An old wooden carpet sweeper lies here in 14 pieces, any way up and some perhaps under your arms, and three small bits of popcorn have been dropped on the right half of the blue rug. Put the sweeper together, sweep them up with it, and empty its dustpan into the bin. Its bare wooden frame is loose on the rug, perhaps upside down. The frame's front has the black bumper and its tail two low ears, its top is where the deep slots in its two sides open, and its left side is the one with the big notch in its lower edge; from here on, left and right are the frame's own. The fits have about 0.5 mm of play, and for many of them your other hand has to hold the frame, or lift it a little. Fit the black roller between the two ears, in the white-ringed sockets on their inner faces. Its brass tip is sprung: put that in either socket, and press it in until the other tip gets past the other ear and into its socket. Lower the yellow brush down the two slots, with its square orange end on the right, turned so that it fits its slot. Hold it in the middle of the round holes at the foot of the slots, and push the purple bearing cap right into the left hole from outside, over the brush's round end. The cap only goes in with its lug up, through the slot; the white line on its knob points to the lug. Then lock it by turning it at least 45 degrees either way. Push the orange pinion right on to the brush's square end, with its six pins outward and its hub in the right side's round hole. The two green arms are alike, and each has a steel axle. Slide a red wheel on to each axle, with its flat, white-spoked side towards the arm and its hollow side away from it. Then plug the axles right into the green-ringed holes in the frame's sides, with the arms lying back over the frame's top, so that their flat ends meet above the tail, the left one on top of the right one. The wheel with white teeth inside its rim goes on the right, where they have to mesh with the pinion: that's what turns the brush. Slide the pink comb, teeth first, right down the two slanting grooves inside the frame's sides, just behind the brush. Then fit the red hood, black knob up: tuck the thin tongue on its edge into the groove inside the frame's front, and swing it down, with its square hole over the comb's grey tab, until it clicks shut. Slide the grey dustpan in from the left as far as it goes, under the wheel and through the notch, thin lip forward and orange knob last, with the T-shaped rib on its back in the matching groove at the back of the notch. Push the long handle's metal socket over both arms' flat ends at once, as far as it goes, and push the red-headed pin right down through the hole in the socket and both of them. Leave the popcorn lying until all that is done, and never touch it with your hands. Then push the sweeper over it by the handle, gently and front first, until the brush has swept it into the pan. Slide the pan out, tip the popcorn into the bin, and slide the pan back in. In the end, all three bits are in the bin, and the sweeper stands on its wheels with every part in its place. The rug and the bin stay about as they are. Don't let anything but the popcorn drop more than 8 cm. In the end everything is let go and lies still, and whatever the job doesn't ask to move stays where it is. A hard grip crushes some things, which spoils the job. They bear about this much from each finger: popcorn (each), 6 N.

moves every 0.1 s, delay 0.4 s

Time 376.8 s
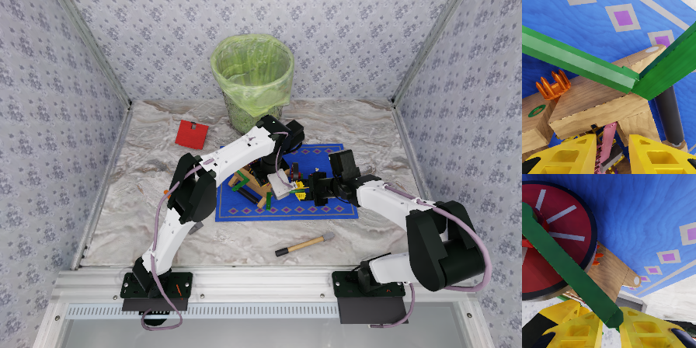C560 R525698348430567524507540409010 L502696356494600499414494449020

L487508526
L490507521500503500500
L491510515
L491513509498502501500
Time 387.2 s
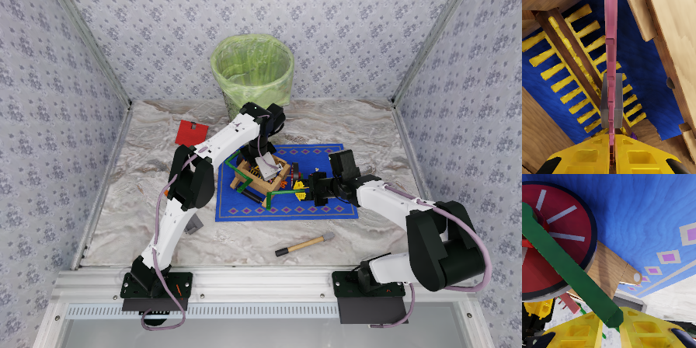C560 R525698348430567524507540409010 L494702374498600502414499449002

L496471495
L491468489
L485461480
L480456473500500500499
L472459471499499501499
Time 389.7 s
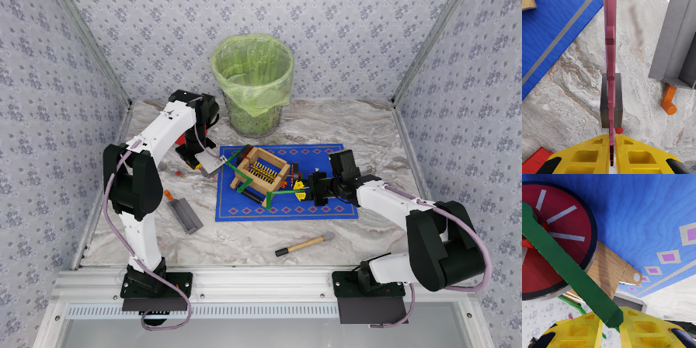C560 R525698348430567524507540409010 L444686363485598487435480427002

L451501488496494510499
L452501488496494510499
L452502488495494510499
L452503488495494510499
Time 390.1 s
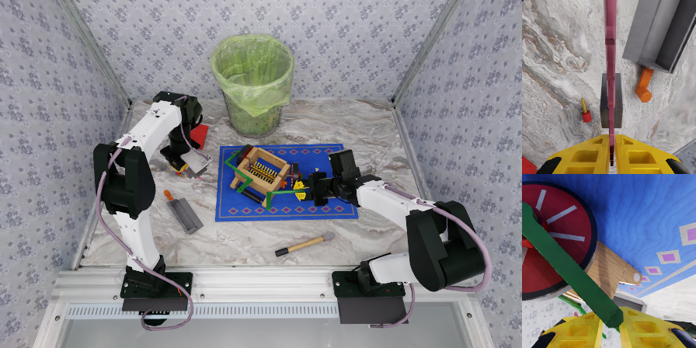C560 R525698348430567524507540409010 L431688362480596482444474421002

L452504488494494511499
L453507487493494511499
L454510487492494511499
L454513486490493511499
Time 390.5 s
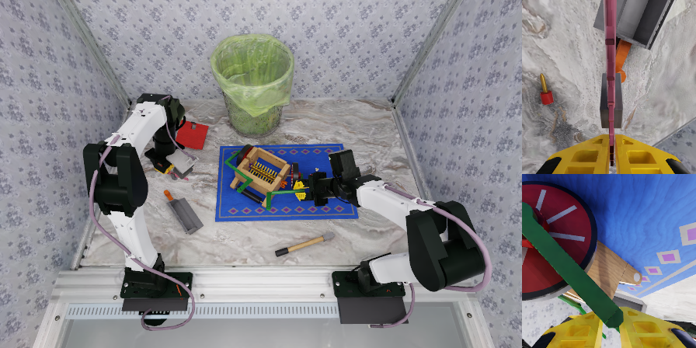C560 R525698348430567524507540409010 L418690361476594477455468417002

L454516486489492511499
L452518485489491511499
L450516486490490512499
L449515487491489513499
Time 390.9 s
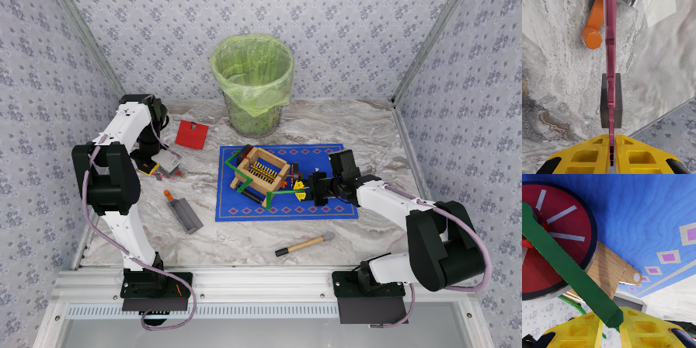C560 R525698348430567524507540409010 L406690359473592473465465413002

L460511490493492511499
L461512491492492511499
L461513490492491512499
L461514490492490512499
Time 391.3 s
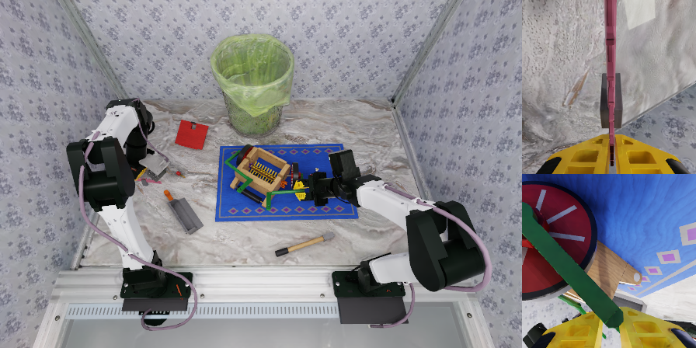C560 R525698348430567524507540409010 L393695356470588463479456413002

L469518485491490511499
L480519486491492510499
L488514489492496508499
L492514491492498505499
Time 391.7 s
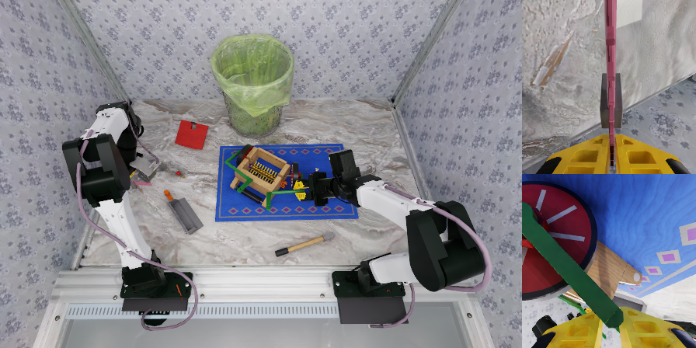C560 R525698348430567524507540409010 L382699355468584456492451413002

L493514492492500503499
L493515493492501502499
L493515494492501501499
L493513494493502501499
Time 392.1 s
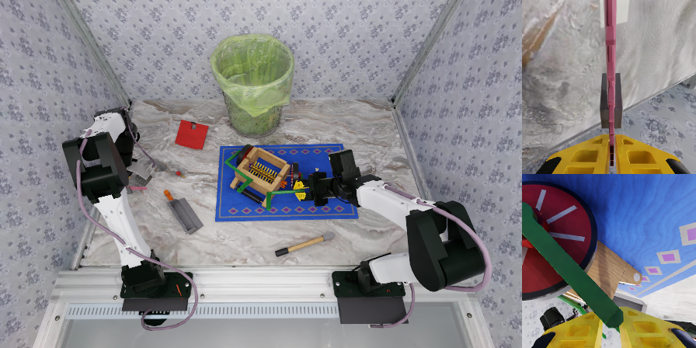C560 R525698348430567524507540409010 L377704353468580449503447415002

L493511495493502501499
L493511494493502501499
L493512494493502501499
L493510493493502501499
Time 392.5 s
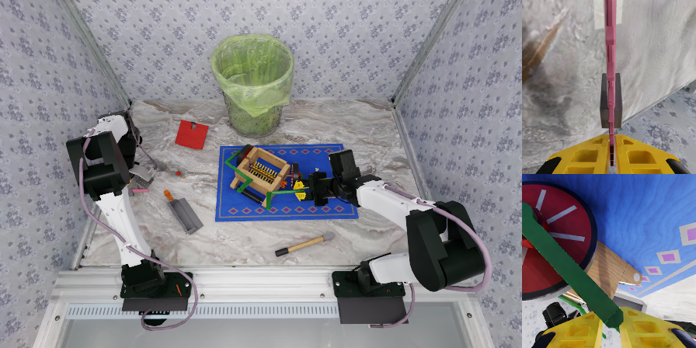C560 R525698348430567524507540409010 L377708352469578446503444417002

L493507494494502501499
L493505494495502501499
L493504494495502501499
L493504493495502501499
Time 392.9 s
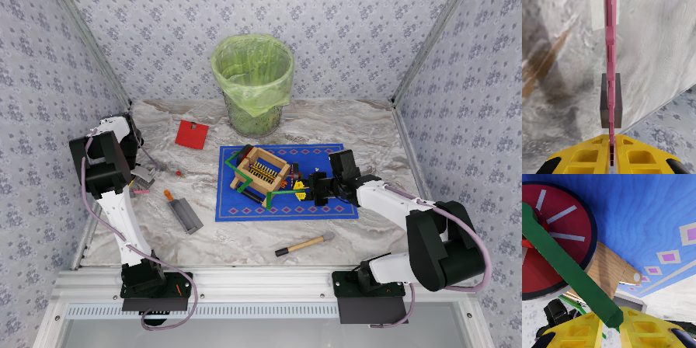C560 R525698348430567524507540409010 L377710352470577444503442419002

L493504493495502501499
L494503494495502501499
L496501495496502501499
L498500496497502501499
L499499497
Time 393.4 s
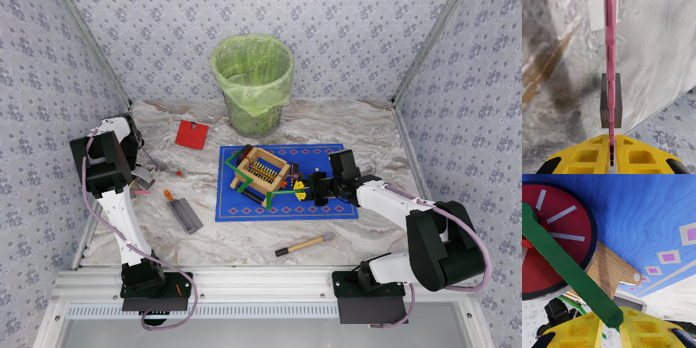C560 R525698348430567524507540409010 L377711352470576443503441419002

L500499497
L501499498
L502500498
L502500498
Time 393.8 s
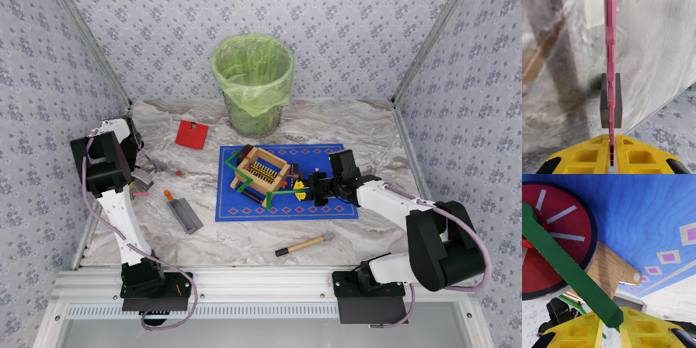C560 R525698348430567524507540409010 L375712351468574441503439421002

L502500498
L502500498
L502500498
L502500498
L502499498
L501499499
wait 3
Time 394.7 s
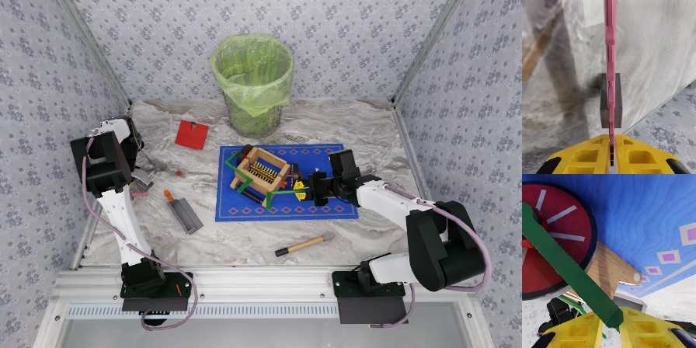C560 R525698348430567524507540409010 L375712351467574441502438421002

hold
hold
L499500501
L499500501501500500518
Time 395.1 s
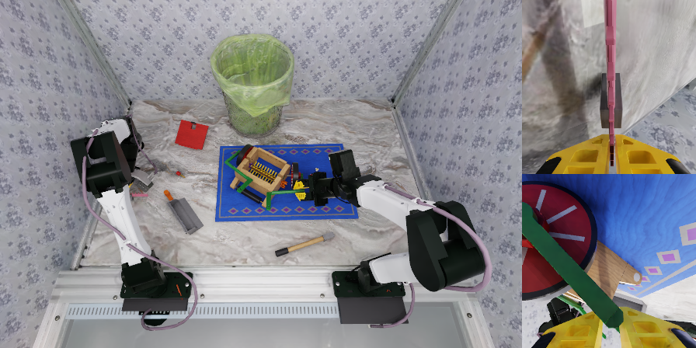C560 R525698348430567524507540409010 L375712350468573440502438422002

L499500501501500500518
L500500501501500500513
hold
hold
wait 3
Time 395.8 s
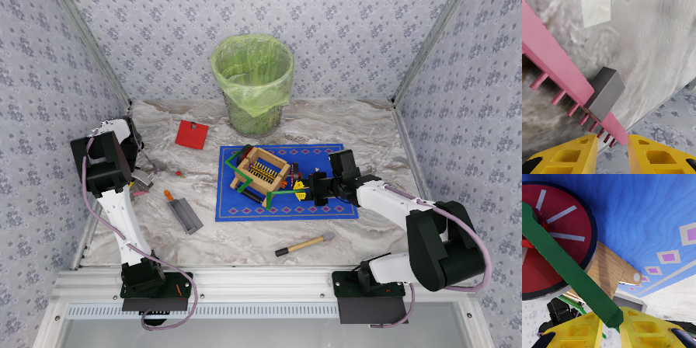C560 R525698348430567524507540409010 L375712350468573440502437422018

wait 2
R501499501 L510490501504501502500
R503497503500501500491 L520479501508501503500
R502497503 L517478502509501504500
R503496502 L524471512514502501500
R504496502 L529470515516502497500
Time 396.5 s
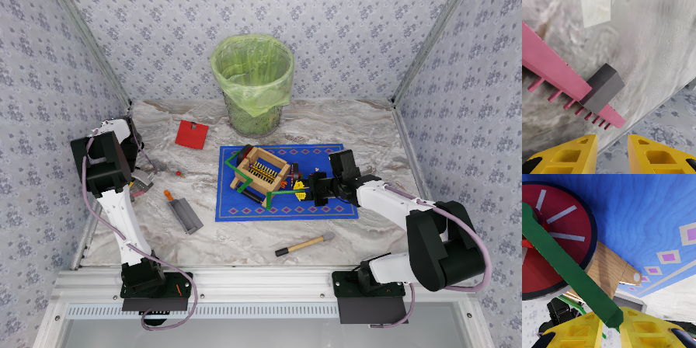C560 R525698348430567524507540409010 L376712350468573440502437422018

R504496502 L525479511513501496500
R506496502 L531481512513503493500
R508496503 L537483513514504490500
R509496503 L539484513513505488500
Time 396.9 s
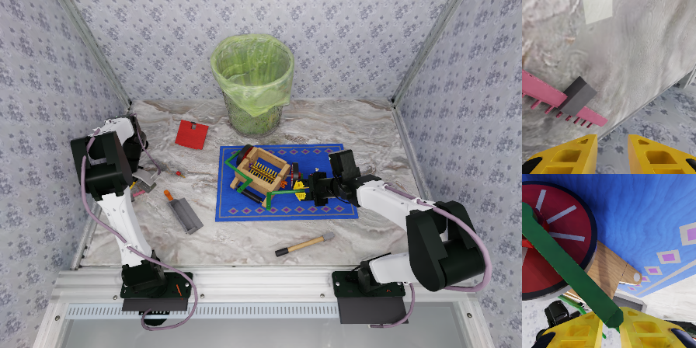C560 R525698348430567524507540409010 L381706349465575443500439420018

R510496504 L544483516516507486505
R511496505501500499491 L546483517516508485505
R511495506 L543486516515507485500
R512495508500499498491 L546486518516507484500
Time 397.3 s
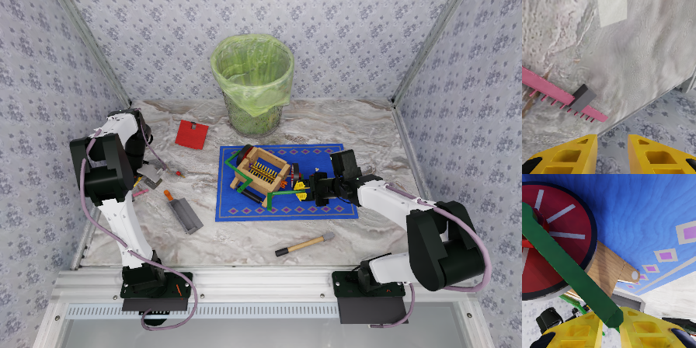C560 R526697347429566523507539408010 L389701350467581451493446416018

R511495510500497498491 L547486518517508483500
R510495511501496499491 L545487517516507484500
R509496510501495499491 L547485518517508483500
R508495509501495500491 L549485520518508483500
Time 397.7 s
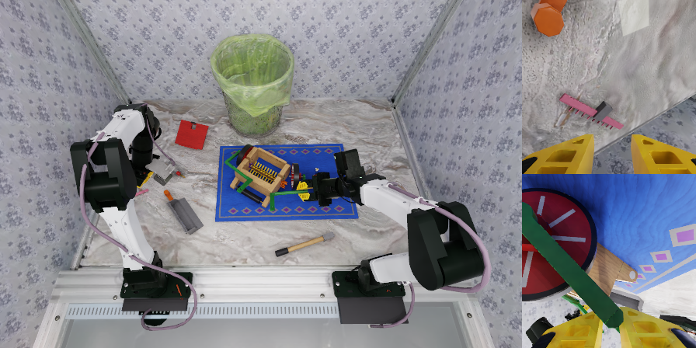C560 R528697347428566522508539408010 L400696353473588462481456412023

R508495509501495500491 L546487519517507484500
R508495510501495500491 L549486520517508483506
R509495510501494500491 L551485520518508482506
R508495509501495500491 L548486520517507482500
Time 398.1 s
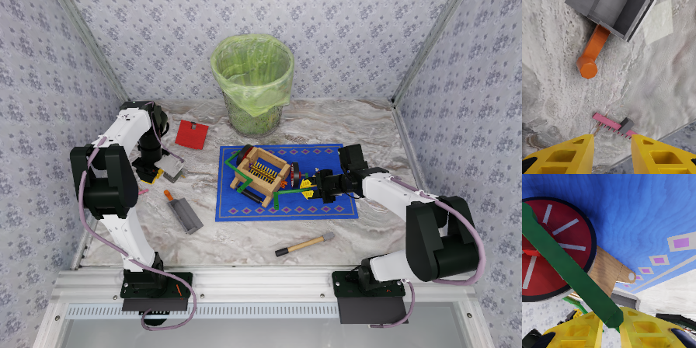C560 R530697349428567518511537408010 L412693355482595473469468411023

R506496507502496500491 L550484520518508481500
R504496505502498500491 L552483522518508480500
R502496505 L549484521517508482500
R502496507 L552483522518509481500
